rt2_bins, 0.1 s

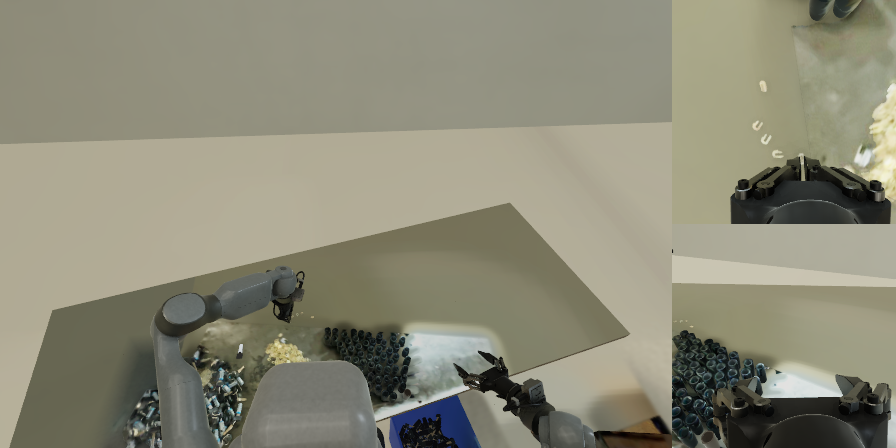R 290 -458 238, 75 31 -58, 37 -93 -1, 89. L 538 110 17, -1 0 -100, -97 25 1, 7. Camera -46 -69 1236, 67 -2 -75, -4 -100 -1

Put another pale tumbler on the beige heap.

0 128 128 128 128 128 128 0 127 128 127 128 128 128 249
